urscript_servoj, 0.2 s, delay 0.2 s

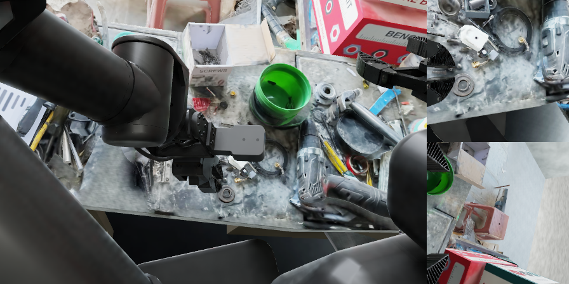R joints 10 -56 -27 -157 -123 53 -72, 371 -226 241, 81 11 -57, 15 -99 2, 105. L joints -125 29 -154 -132 63 10 -10, 246 62 17, -16 -42 -90, -94 34 1, 12. Camera 79 236 702, 33 -25 -91, -23 -96 18
servoj([0.1702, -0.9831, -0.4730, -2.7323, -2.1530, 0.9280, -1.2512]) # right
rq_move(0) # right
servoj([-2.1862, 0.5089, -2.6956, -2.3106, 1.1022, 0.1802, -0.1740]) # left
rq_move(225) # left

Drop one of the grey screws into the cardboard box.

servoj([-2.1820, 0.5048, -2.6949, -2.3104, 1.0990, 0.1836, -0.1694]) # left
rq_move(231) # left
